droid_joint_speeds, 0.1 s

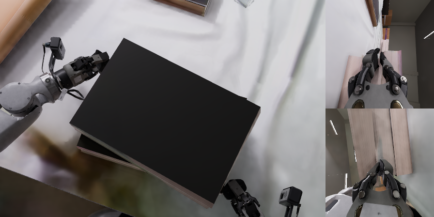R joints -119 -54 88 -114 23 -12 29, 313 -148 111, 68 72 -14, -9 -10 -99, 0. L joints 71 -42 -56 -75 -48 -20 -23, 522 278 109, 81 -57 -14, 11 -8 99, 0. Camera 247 10 877, 24 8 -97, 33 -94 0

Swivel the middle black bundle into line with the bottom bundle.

[-0.02, 0.00, 0.01, -0.02, 0.00, 0.00, 0.00, 1.00, -0.02, -0.01, 0.01, 0.00, -0.01, 0.02, 0.01, 1.00]
